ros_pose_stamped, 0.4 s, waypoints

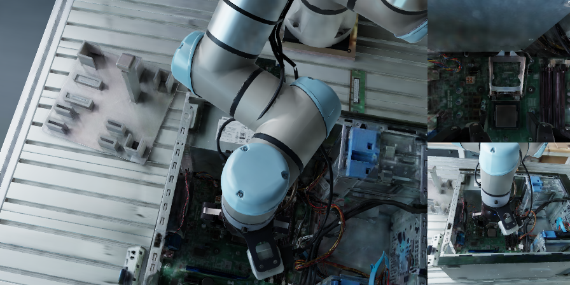R 485 -83 50, 0 0 -100, 0 100 0, 53. Camera 667 -99 896, -37 -7 -93, -19 98 0
pose: {position: {x: 0.4854, y: -0.0831, z: 0.0499}, orientation: {x: 0.001, y: -1.000, z: -0.001, w: 0.001}}
gripper: {position: 0.0535}

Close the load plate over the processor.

pose: {position: {x: 0.4345, y: -0.0841, z: 0.0559}, orientation: {x: -0.004, y: -0.985, z: -0.004, w: 0.172}}
gripper: {position: 0.0534}
